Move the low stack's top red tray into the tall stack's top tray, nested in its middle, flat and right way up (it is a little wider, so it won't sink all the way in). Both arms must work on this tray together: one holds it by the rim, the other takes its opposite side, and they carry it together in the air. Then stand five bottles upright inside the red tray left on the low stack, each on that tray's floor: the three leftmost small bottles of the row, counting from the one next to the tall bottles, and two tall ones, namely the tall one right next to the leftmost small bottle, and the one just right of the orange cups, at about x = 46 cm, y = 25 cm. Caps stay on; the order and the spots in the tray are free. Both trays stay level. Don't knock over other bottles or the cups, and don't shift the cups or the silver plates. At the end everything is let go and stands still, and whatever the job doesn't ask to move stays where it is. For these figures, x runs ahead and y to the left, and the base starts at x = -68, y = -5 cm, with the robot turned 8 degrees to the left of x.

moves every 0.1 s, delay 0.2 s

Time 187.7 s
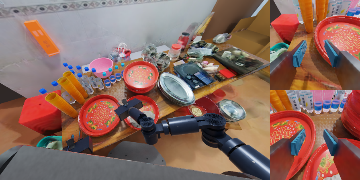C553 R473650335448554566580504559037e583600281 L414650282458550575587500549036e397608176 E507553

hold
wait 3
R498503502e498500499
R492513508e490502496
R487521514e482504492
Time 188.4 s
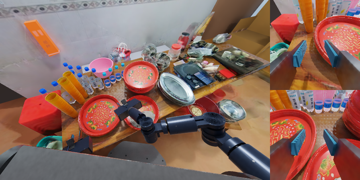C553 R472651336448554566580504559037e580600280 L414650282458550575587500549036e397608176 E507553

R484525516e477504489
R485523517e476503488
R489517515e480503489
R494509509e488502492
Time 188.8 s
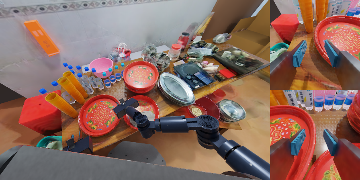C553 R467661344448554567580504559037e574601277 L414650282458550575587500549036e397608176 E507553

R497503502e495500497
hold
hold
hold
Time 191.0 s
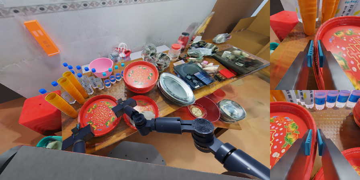C552 R463662349448554566580504560011e568600278 L402662303450545574581494559009e398620192 E507553

R500485501 L500487499
R500486501 L500487500
R500492501 L500493500
R500498500
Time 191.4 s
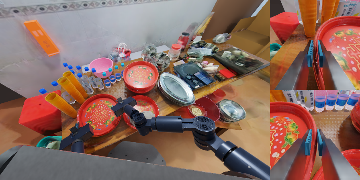C552 R463657348448554567580504559011e569598280 L402657303450546574581494559009e399619192 E507553

Re501504498
hold
hold
hold
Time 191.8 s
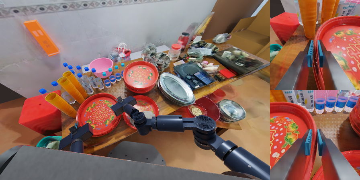C552 R463656348448554567580504560011e569598280 L402657303450546574581494559009e399619191 E507553

hold
R502494503 L501495503
R503489506 L503490506
R504488507 L503488506
R504488506501500499491 L503488506
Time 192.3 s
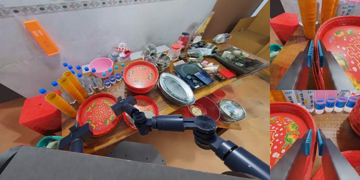C552 R463655349448554566580504560011e570597281 L402655304450546573581494559009e400619192 E507553

R503488506e504502500 L504489506
R504488508e504504499 L503490507
R504489507 L503490508501500500492
R504489507 L503490508
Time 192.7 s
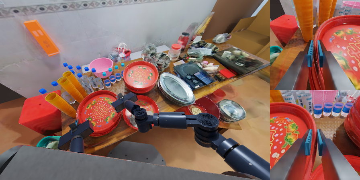C552 R465649352448553567580503560011e572596282 L404650307450546573581494558009e404620193 E507553

R504489508 L503490508e514498500
R503489508 L503490508e516498500
R504489508501500499491e501503498 L503490508501500499492
R504489508e501505497 L503490508
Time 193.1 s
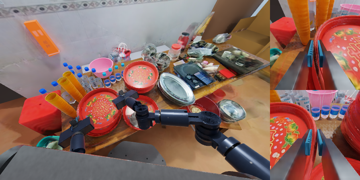C552 R466645356449554567580503559011e573595284 L405646310450545574581494558009e409621194 E507553

R504489508 L504490508
R504489508 L504490509
R503489507 L503490509
R504489508501501499491e499502498 L503490509501501499492
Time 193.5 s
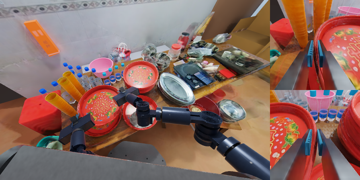C552 R468640359449553567580502559011e574595284 L407642314451545574581493558009e414622196 E507553

R505489508e499504497 L504490509
R505491507 L504490510
R505490508 L504491510
R505490508501501499491 L503491510501501499492
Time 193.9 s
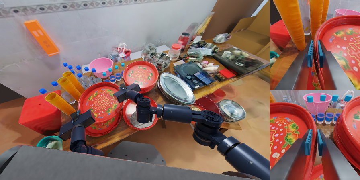C552 R470636362450553568581501558011e574594285 L408638318452545575582493557009e418623200 E507553

R506490508e498502498 L503491510e501508513
R506490508e499504497 L504491511e502509516
R506492508500502500491 L504491511501501499492
R506492508 L504492511
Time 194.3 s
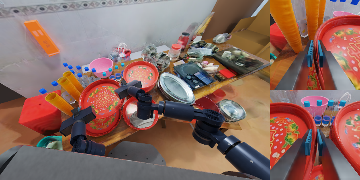C552 R473630366451553569582500558011e575593285 L410634322453545576582491556009e421625205 E507553

R506491508 L504492511500501500492
R507492508500501499491 L505492511501502500492e501508517
R507493508501502499491e498504497 L505493512e497509518
R507493507501502500491e498507496 L505493512500502499492
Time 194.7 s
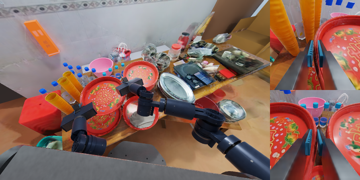C552 R475628369453553570583500556011e575592286 L412631327455545577584491554009e424627210 E507553

R508494506 L504493512
R508493508500502499491 L504493512501501500492
R509494508 L506494512501502500492e496508518
R509495507501502500491e501504498 L507496511e494509520
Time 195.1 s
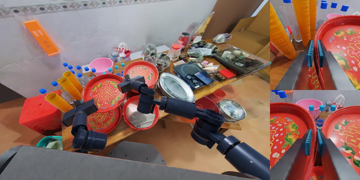C552 R479625372455553572585500553011e576593285 L414628332457544579585491552009e425630217 E507553

R510496507e500506497 L507495512501502499492
R510497507500502500491 L507496512
R509496507 L507496512501502500492
R510496507501502499491 L507496511e496505517
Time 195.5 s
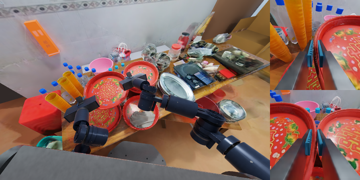C552 R482622375457552574586500551011e576593286 L417627337459544580586490550009e424632224 E507553

R511497507 L508497511501502499492e496505519
R511498507500501499491 L509497512
R511497507500502499491e501506497 L509497511500502500492
R511497506e501507496 L508497511
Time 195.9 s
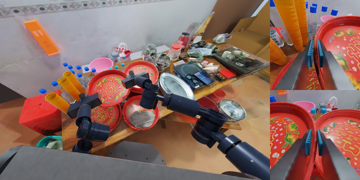C552 R487621378459552575588499548011e578593286 L420626341462544581587488547009e425633230 E507553

R511499505501501500491 L509498511501501500492e496504517
R512499507501502500491 L509498510501502500492e493505518
R512499507 L509498510
R512499507500502499491 L510499511501502499492
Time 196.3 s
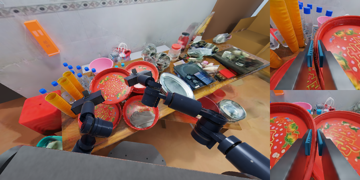C552 R491620381461552576589498546011e579594286 L424625346464543583589488545009e426634235 E507553

R512498506 L510498511
R512498506501501500491e503506497 L509498510500501500492e497501516
R513500507e502507496 L509499510501502500492e495502517
R511501505500502499491 L510499510
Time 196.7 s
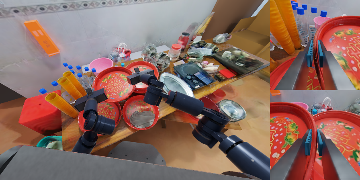C552 R497619384463551578590497544011e581595286 L429624350466543584590487543009e426634240 E507553

R512499505 L510499510500501500492
R512499506501501500491 L509499510500502500492
R512499506501501500491 L510499510e496501515
R512499506500502499491 L510499510501501499492e495501517
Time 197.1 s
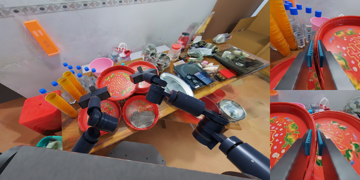C552 R502619386465551579591497542011e583596286 L433624355468542585591488540009e426634245 E507553

R512499506 L509498510501502500492
R512500506500501500491e501506496 L510498510
R512500506501502500491e500507496 L511498510501501499492
R512500505 L509499509500502500492
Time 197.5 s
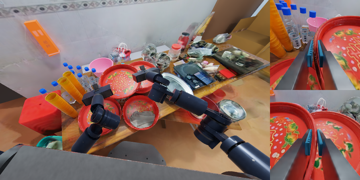C552 R507618389467551580592497540011e586597286 L437624359470542586592487538009e425634251 E507553

R513499506 L509499509e497499516
R512500506500501499491 L511498510500501500492e496499518
R512500505500502499491e500504498 L510497510501501500492
R512500505e500505497 L510498510501502500492
